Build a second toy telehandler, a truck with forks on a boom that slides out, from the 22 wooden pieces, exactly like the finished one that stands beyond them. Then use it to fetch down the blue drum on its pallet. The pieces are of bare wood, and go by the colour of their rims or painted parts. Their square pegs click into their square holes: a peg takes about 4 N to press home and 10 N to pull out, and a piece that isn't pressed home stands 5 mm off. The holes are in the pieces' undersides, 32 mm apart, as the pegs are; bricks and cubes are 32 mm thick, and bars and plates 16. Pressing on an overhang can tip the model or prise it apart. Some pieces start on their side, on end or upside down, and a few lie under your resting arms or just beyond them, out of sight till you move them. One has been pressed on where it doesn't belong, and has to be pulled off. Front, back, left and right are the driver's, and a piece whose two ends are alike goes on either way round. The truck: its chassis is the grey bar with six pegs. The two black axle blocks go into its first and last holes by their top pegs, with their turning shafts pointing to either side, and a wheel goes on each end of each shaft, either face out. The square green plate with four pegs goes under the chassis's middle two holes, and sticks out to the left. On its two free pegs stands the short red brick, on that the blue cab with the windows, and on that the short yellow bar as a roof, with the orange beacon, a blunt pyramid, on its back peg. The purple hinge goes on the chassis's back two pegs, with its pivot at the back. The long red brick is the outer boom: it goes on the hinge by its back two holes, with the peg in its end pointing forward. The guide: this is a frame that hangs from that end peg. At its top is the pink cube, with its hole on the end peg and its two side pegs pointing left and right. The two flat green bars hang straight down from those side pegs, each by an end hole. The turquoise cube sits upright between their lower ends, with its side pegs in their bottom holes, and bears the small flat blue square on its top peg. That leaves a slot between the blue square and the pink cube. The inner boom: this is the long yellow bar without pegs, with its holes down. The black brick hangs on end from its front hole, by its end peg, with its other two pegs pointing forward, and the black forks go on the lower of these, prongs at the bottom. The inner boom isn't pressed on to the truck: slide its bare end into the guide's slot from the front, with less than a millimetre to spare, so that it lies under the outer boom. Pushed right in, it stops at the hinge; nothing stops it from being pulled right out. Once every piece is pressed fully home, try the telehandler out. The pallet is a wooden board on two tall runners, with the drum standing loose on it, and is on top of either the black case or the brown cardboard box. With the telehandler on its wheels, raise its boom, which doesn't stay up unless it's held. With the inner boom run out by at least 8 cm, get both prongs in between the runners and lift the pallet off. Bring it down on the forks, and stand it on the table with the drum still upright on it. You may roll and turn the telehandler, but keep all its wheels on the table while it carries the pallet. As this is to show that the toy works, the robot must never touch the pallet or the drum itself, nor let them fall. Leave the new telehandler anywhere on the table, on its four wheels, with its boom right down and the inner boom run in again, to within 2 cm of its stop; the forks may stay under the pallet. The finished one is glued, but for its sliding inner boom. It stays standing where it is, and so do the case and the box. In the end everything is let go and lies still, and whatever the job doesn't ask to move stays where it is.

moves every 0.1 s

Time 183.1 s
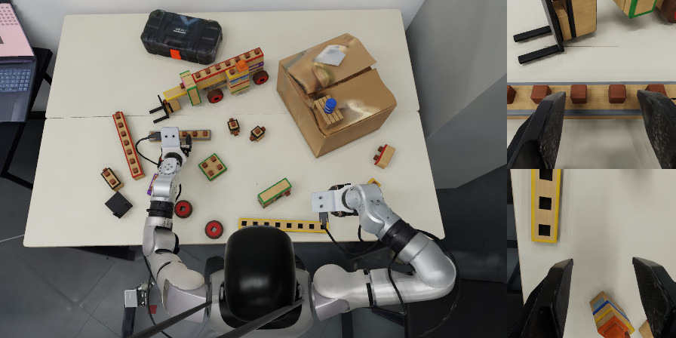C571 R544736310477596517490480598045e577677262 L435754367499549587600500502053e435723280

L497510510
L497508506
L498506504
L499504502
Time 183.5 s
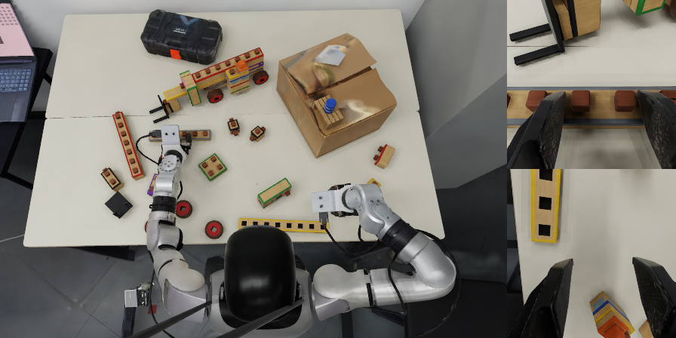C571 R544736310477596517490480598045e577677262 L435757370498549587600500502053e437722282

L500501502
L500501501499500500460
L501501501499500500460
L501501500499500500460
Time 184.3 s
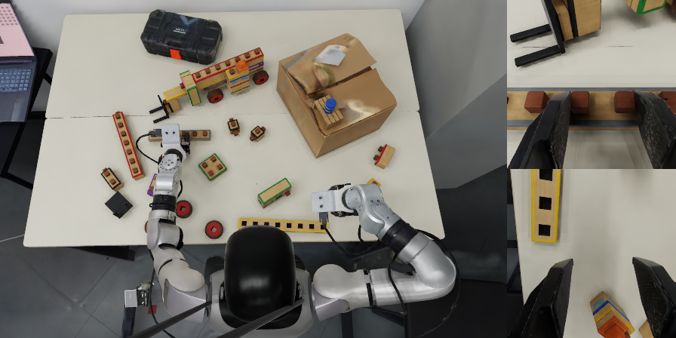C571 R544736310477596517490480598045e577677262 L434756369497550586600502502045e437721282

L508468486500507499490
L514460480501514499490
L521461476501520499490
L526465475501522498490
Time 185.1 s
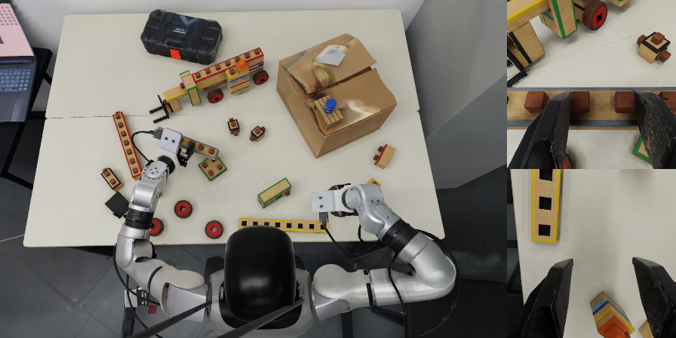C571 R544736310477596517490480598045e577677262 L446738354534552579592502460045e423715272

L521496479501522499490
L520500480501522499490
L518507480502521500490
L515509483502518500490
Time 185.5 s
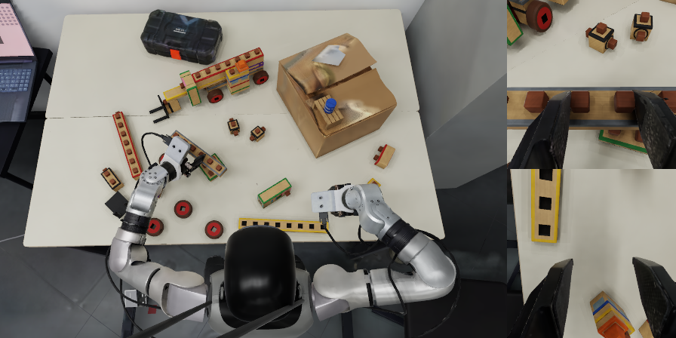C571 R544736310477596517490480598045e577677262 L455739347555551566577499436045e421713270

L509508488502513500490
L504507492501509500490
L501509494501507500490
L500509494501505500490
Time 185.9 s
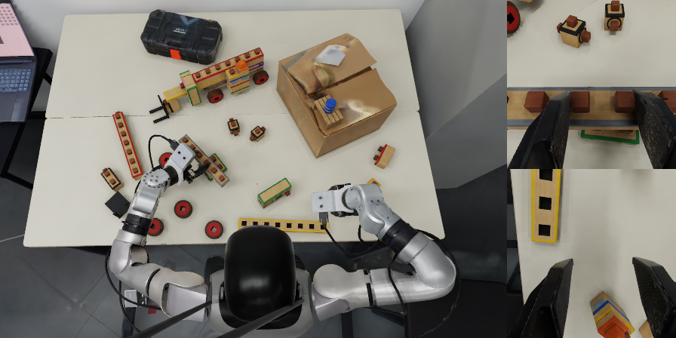C571 R544736310477596517490480598045e577677262 L458743343563551558568500426045e421714269

L501508496501504500490
L500506496501503500490
L500505497501503500490
L499505497501503500490
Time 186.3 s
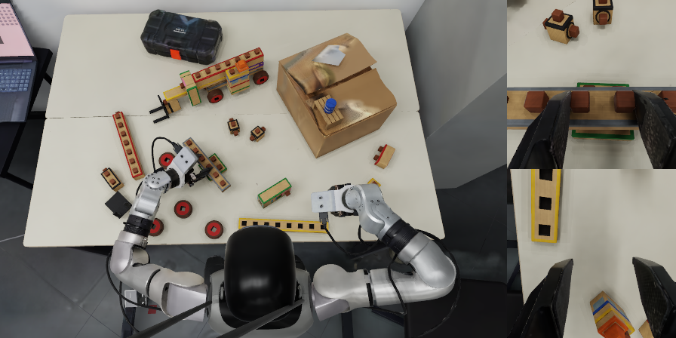C571 R544736310477596517490480598045e577677262 L460745341566551555564500423045e421715268

L500506498501503499490
L499504498
L497502500
L496500500
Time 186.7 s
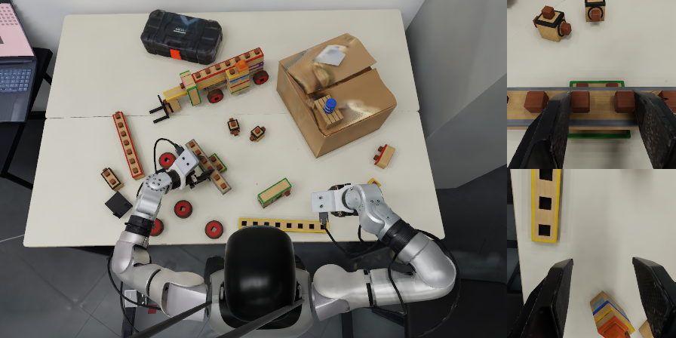C571 R544736310477596517490480598045e577677262 L461747340568551553561500421045e421716268

L496499501
L496498501
L496498501
L497498502
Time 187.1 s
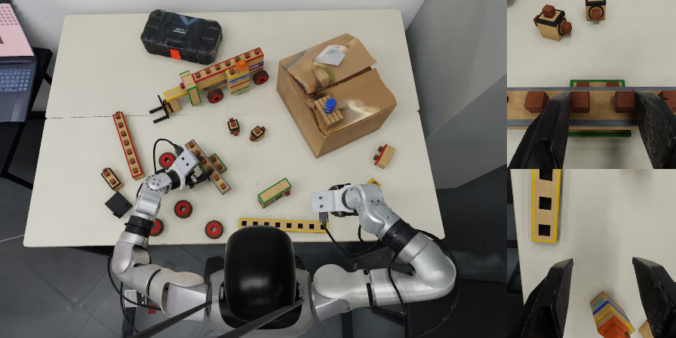C571 R544736310477596517490480598045e577677262 L460747340568550553561500421045e421716268

L497498502
L498499501
hold
hold
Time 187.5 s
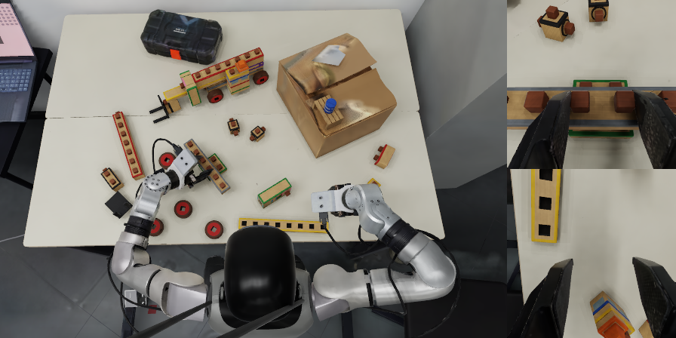C571 R544736310477596517490480598045e577677262 L460747341568550554562500421045e421716268

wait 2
L500503499
L500506499500501500490
L500506499
L500507499
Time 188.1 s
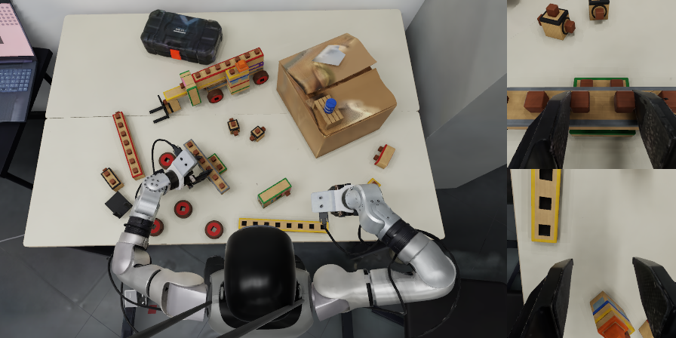C571 R544736310477596517490480598045e577677262 L459748341568550554561501421045e422716268

L501507499
L501507499
L501506499
L501507499
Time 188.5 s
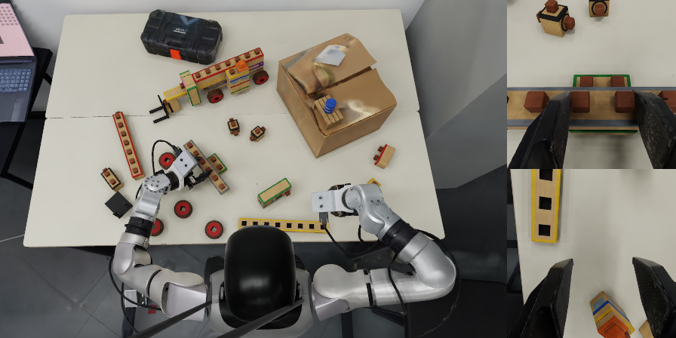C571 R544736310477596517490480598045e577677262 L459749341568550554561501421045e422717268

L502509499
L502507499
L501505499
L501504499
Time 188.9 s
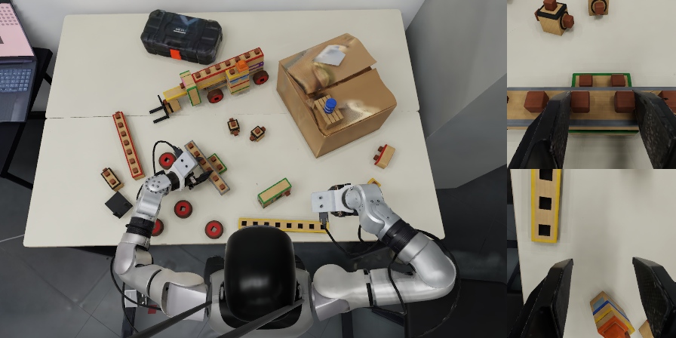C571 R544736310477596517490480598045e577677262 L459750341569549554561501421045e422717268

L501504499
L501504499
L501504499
L501504499
hold
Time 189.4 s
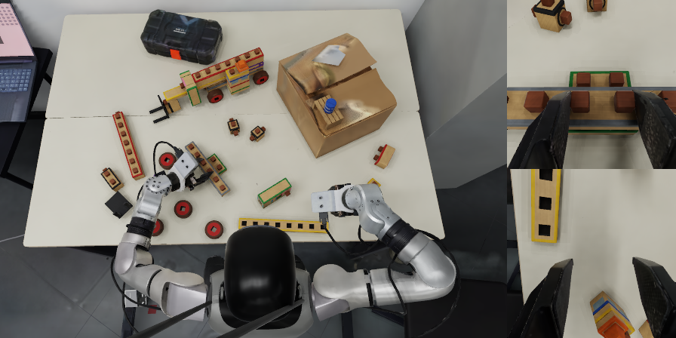C571 R544736310477596517490480598045e577677262 L460751340569550553561500421045e422718268

hold
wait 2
L498509497498500501490
L496520495496499502490
L494525492494499504490
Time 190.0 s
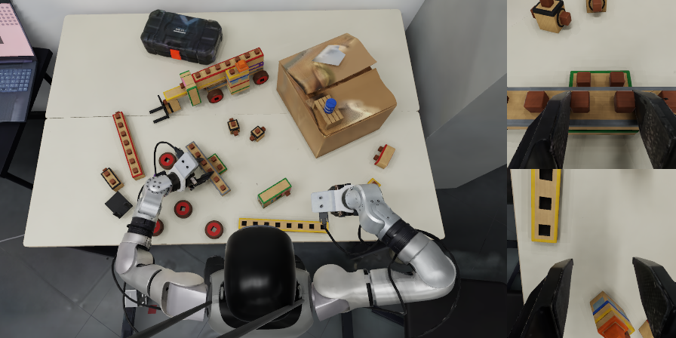C571 R544736310477596517490480598045e577677262 L460752341569549553560501420045e423718268

L491530489490498505490
L492528488490498505490
L492524489491498504490
L493522489492498504490
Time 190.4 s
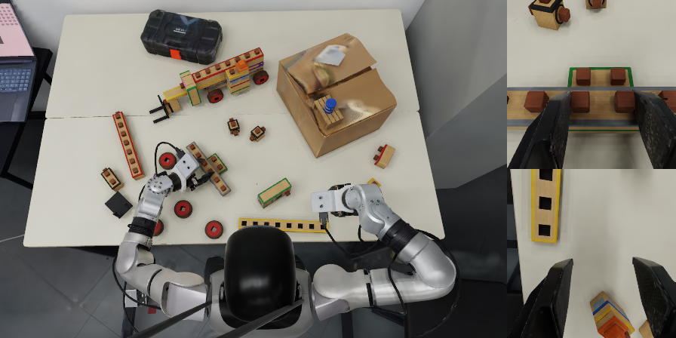C571 R544736310477596517490480598045e577677262 L460753341569550553560502420045e423718268

L493522489491498503490
L493522489491498503490
L497509494496499501490
L501496499501500499490
L501498499
hold
L499501499
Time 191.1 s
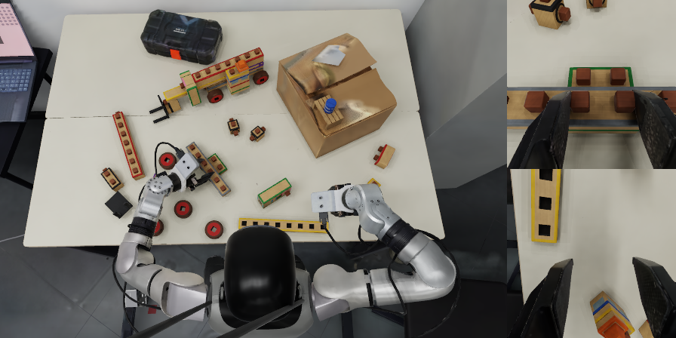C571 R544736310477596517490480598045e577677262 L460753340568550553561501421045e423718268

L499501499
L499501499
L499501499
L499501499
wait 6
L499501499499500500514
L499501499499500500512
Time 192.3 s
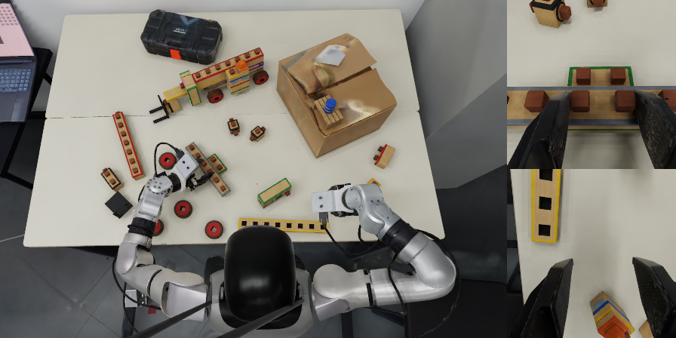C571 R544736310477596517490480598045e577677262 L459753340568550553561501421050e423718268

L499501500500500500510
hold
hold
hold
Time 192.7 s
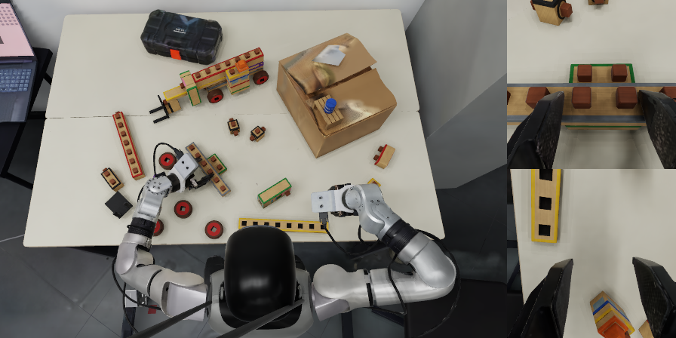C571 R544736310477596517490480598045e577677262 L459753340568551553561501421056e423718267

L498491498
L495481495
L494472500502496499500
L497466509505493497500
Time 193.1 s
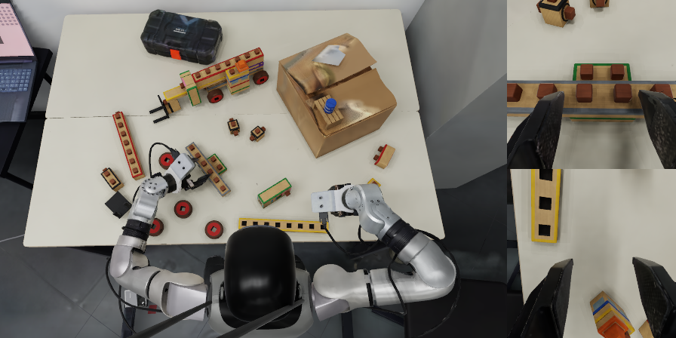C571 R544736310477596517490480598045e577677262 L457749339566551555563501422056e421716266

L500468520506487495500
L501470527506483495500
L505475529505480495500
L507479528505480495500
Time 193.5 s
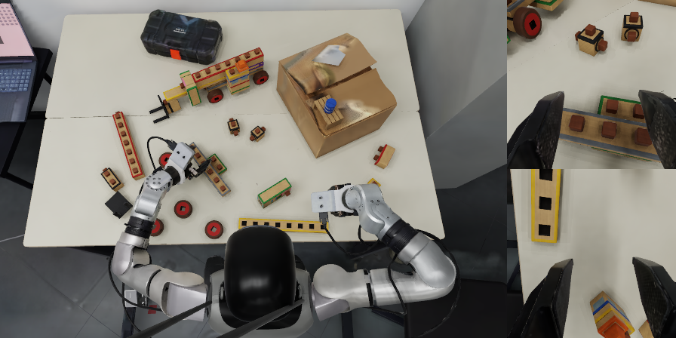C571 R544736310477596517490480598045e577677262 L457741348555545570578502437056e422717268

L509486526503479495513
L510490525503479496513
L515497523501479497508
L518503522500479498500
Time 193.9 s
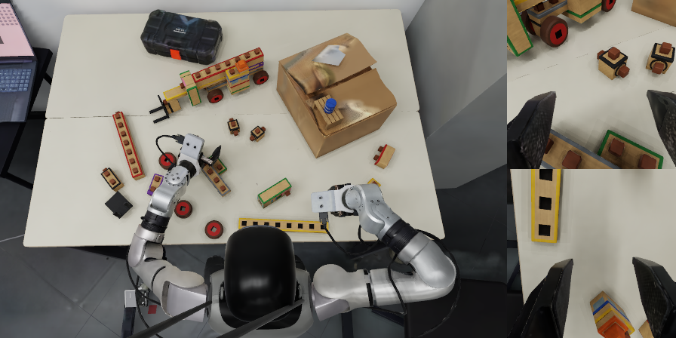C571 R544736310477596517490480598045e577677262 L462740356537542583591499459068e429722273

L522510521498480500500
L522515519496482501500
L516514515497487502500
L512512512498490503500
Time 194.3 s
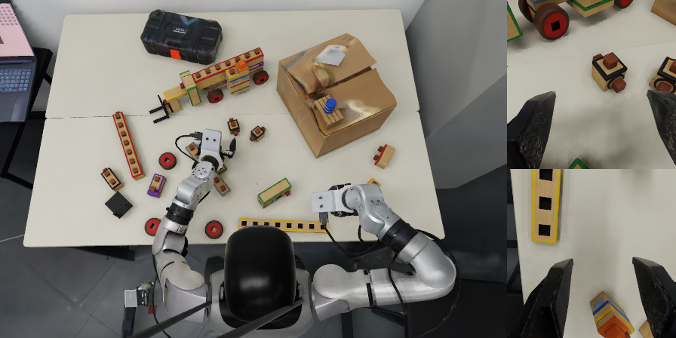C571 R544736310477596517490480598045e577677262 L470746362521546586597496478069e441726280

L510510510499493504500
L512506510500495503500
L510504509501496503500
L510501508501497502500
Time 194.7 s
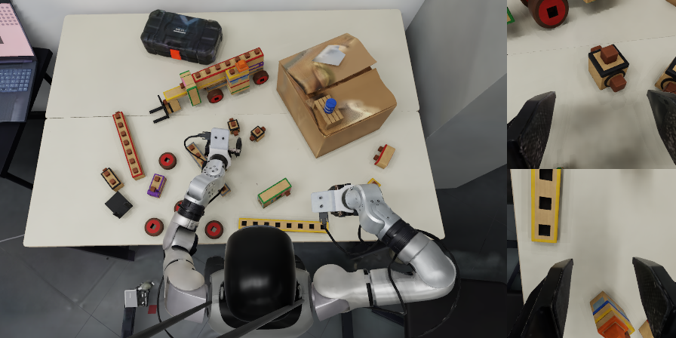C571 R544736310477596517490480598045e577677262 L473751364514550586599498485069e446727282

L509499507501498502500
L509498506501498501500
L509498506502498501500
L509498506502498501500
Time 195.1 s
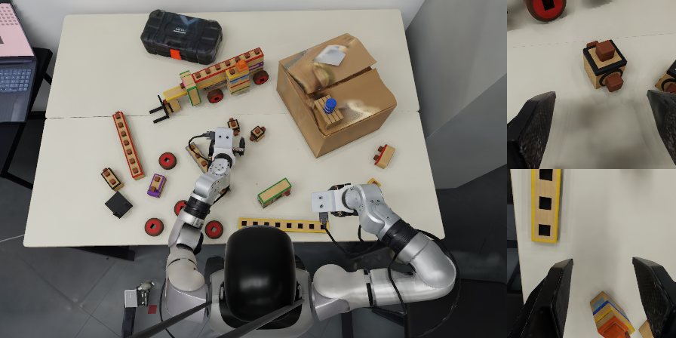C571 R544736310477596517490480598045e577677262 L475753365511551585599498489069e449727283

L509496506502499502500
L507494505
L506493504503501501500
L505492504503501501500
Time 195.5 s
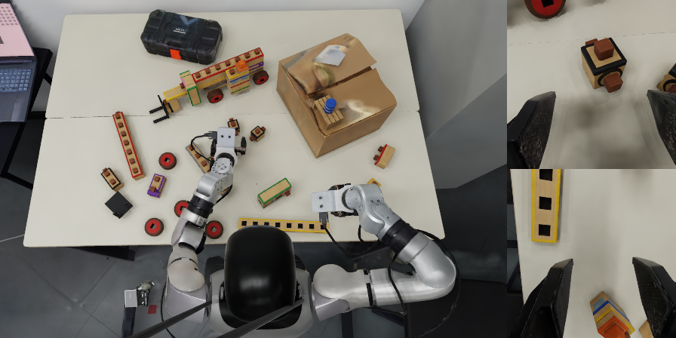C571 R544736310477596517490480598045e577677262 L475754365509552585600499490069e451727284

L506491504503501501500
L506492503503502501500
L507491503503502501500
L505493502
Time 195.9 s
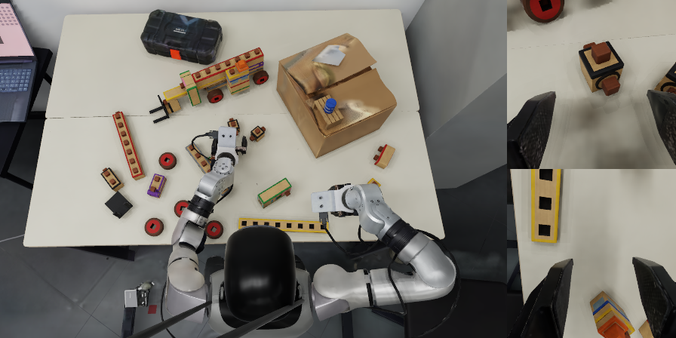C571 R544736310477596517490480598045e577677262 L476754366509551585599500490069e451727284

L503494502
L503496501
L501498501
hold
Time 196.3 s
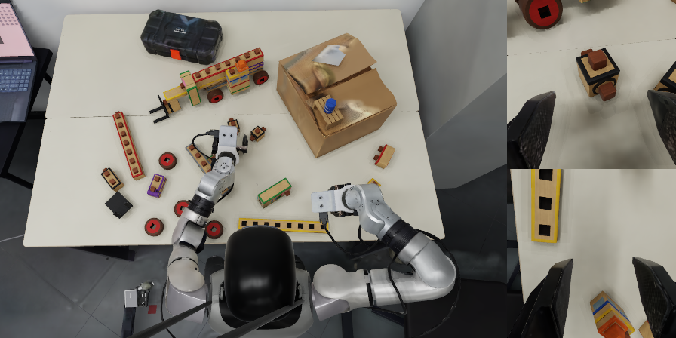C571 R544736310477596517490480598045e577677262 L476752366509550586599501489069e451726284

hold
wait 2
L501504507
L502508514
L500513517
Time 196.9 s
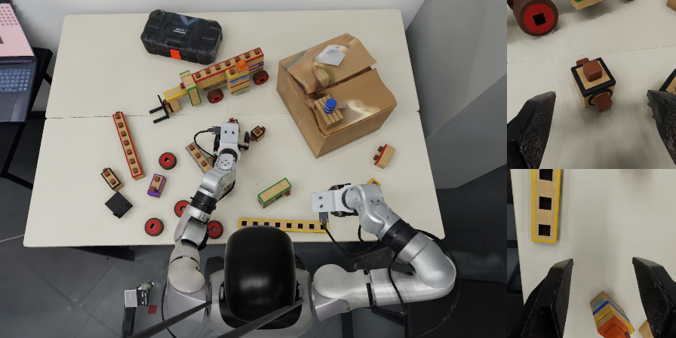C571 R544736310477596517490480598045e577677262 L478753370510549587599500488069e453725287

L497516515
L497514512
L498511509
L498508506
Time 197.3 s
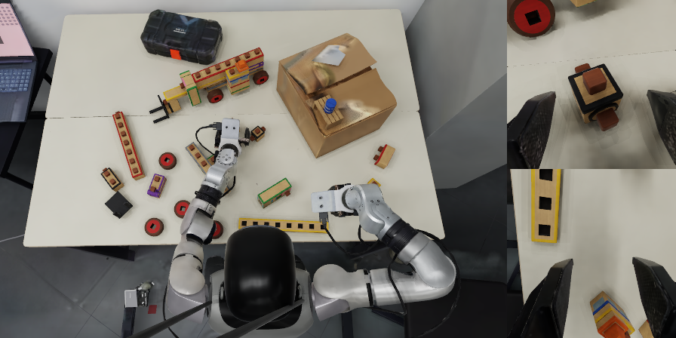C571 R544736310477596517490480598045e577677262 L478756374510549587599500489069e457722290

L497507505
L498505503499500500460
L498503501499500500460
L499502500499500500460
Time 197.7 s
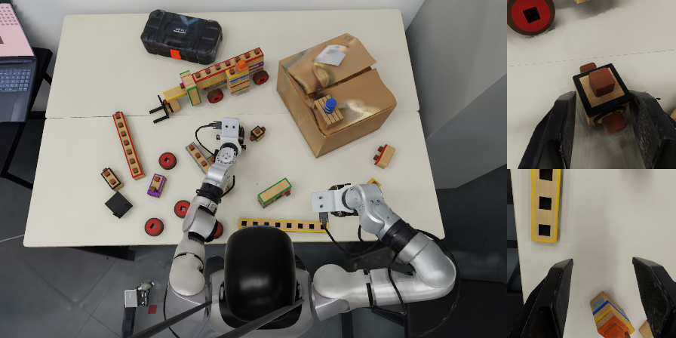C571 R544736310477596517490480598045e577677262 L477757375510550586599500489037e459720291

L499501500500500500463
L499501500500499500463
L499501500500499500463
L498492497
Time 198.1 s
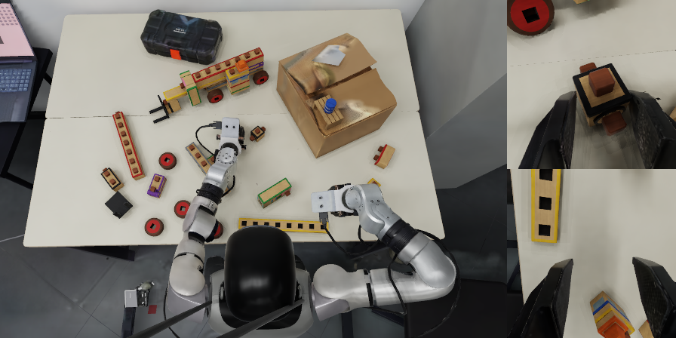C571 R544736310477596517490480598045e577677262 L477757375509550586599500489037e458720291

L498481494
L513467490501507499490
L528459488501514498490
L537460485501520499490
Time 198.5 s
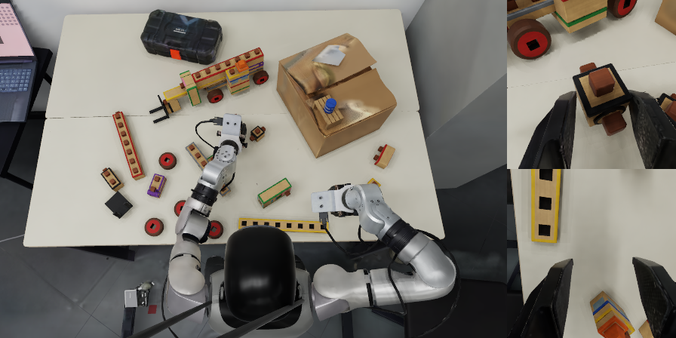C571 R544736310477596517490480598045e577677262 L481746372517548586598501480037e454720290

L541466483501522499490
L542473482501523499490
L541480482501522499490
L526489487500515500490
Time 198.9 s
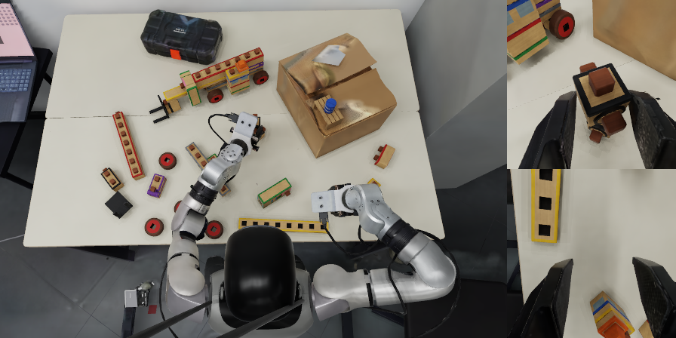C571 R544736310477596517490480598045e577677262 L495737367538547580590502456037e453718292

L525495487499515500490
L529498484499517500490
L534503480499521499490
L534509478499522500490
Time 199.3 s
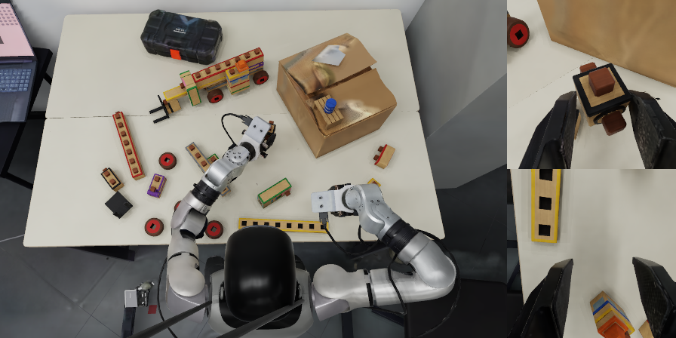C571 R544736310477596517490480598045e577677262 L506737361555548568578501437037e453717292

L531515478500521500490
L524520480500517501490
L520518483500514500490
L514518486499510500490
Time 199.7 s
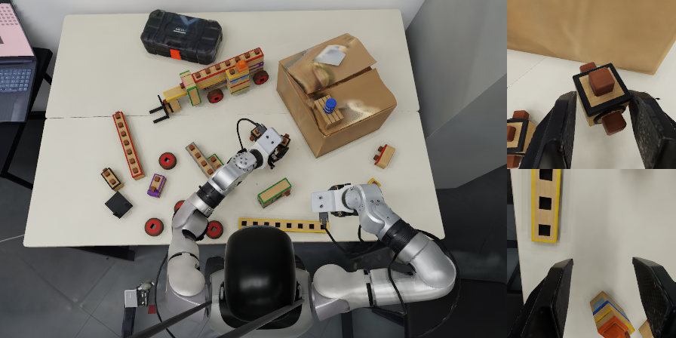C571 R544736310477596517490480598045e577677262 L515743354568549555563502422037e454718292

L509517490499508500490
L507516491499506500490
L505513493499505500490
L504511494499503499490
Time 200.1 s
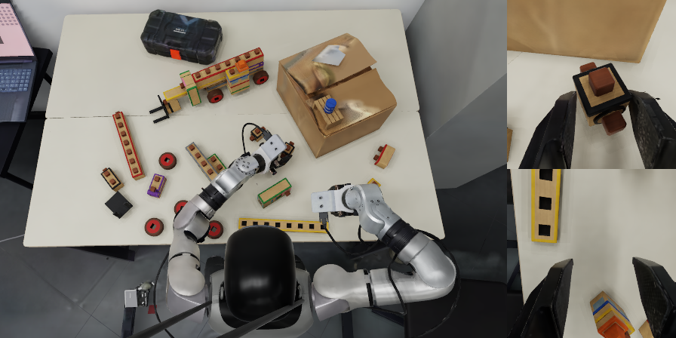C571 R544736310477596517490480598045e577677262 L518748351572550549556502417037e454719291

L503509496499502499490
L503508496499502499490
L503507496499502500490
L503508496499502500490
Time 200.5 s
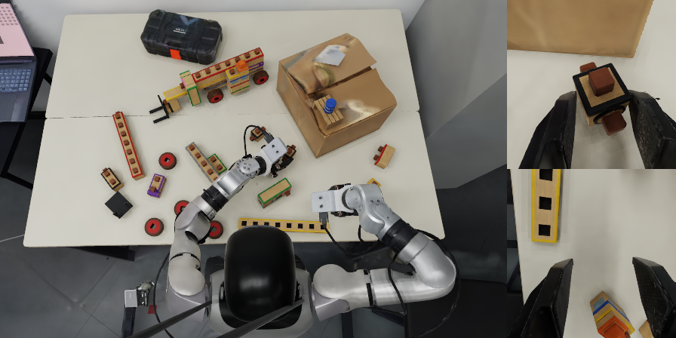C571 R544736310477596517490480598045e577677262 L519750349573550546553502415037e455720291

L503507497499502499490
L501505498
L499503499
hold
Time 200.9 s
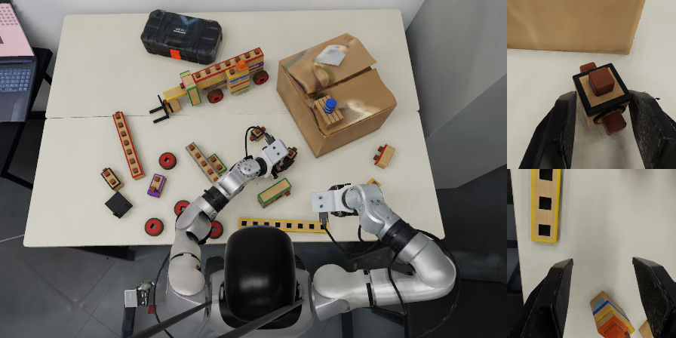C571 R544736310477596517490480598045e577677262 L520752348574550545551501414037e455720291

hold
hold
hold
hold
hold
